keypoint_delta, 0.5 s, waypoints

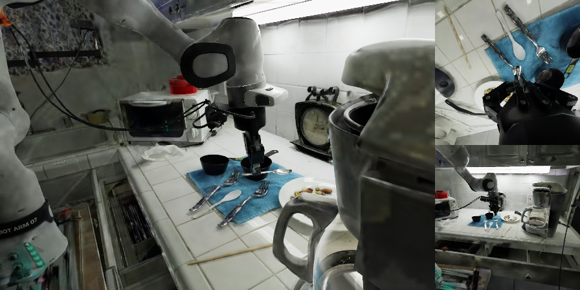R 75 294 571, 8 100 -1, -9 2 100, 10. Camera 374, -3 36 93, 100 7 0

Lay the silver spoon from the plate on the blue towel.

R413493518506499534485498503
